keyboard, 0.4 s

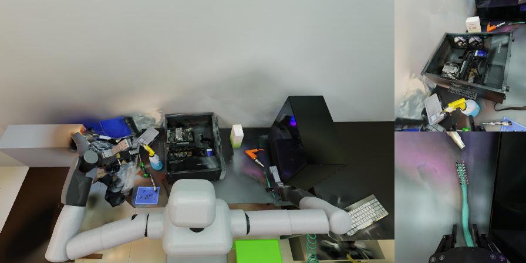R 482 1322 392, 4 94 35, 99 -8 9, 28. L -325 979 486, 51 69 52, 44 31 -84, 23. Camera 1346, 0 85 53, 100 0 0

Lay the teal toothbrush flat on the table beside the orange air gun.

R> f9 w2 x1
